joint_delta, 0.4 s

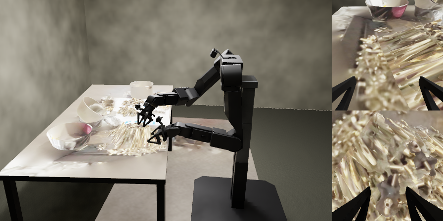R joints -43 6 51 -73 -36 2 63, 529 57 86, 38 42 -82, 74 -67 -1, 55. L joints -5 -5 1 105 6 -1 -33, 437 220 76, 92 -3 -39, -3 -100 1, 99. Camera 145 1778 819, 12 -93 -34, -99 -13 0

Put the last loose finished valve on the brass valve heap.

R508542473371481468592501
